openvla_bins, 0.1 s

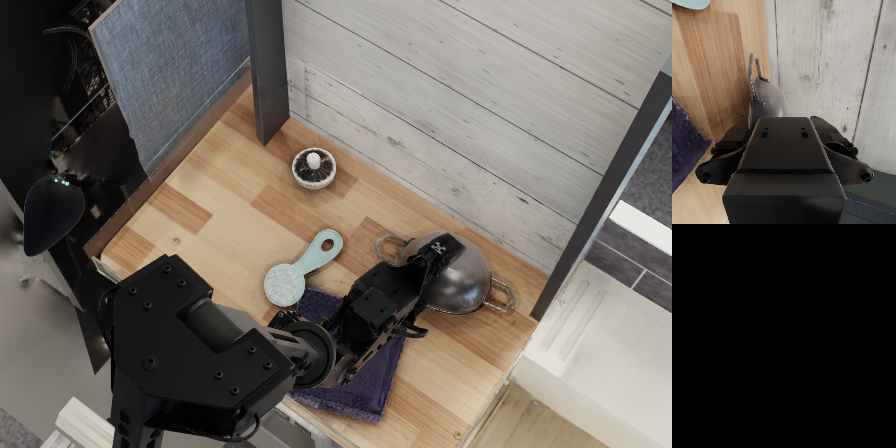R 95 43 876, 63 -42 65, 27 -67 -69, 55. Camera 862, 0 -43 -90

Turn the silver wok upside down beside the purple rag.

125 130 128 118 117 132 255
